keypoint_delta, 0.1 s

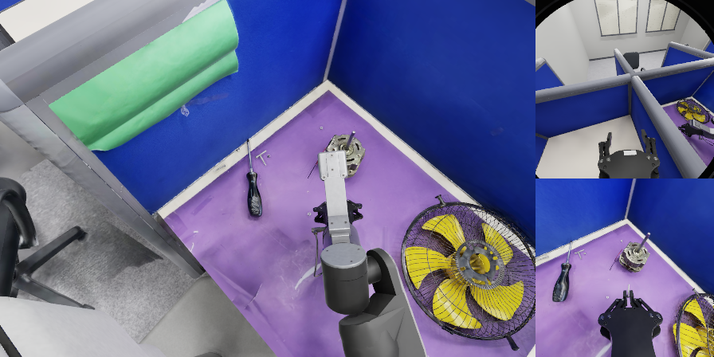R 145 667 243, 14 73 67, 98 -19 0, 5. L -190 218 537, 71 58 41, 48 3 -87, 70. Camera 748, 1 92 40, 100 -1 0

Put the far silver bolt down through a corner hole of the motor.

R527490521492504495481505501
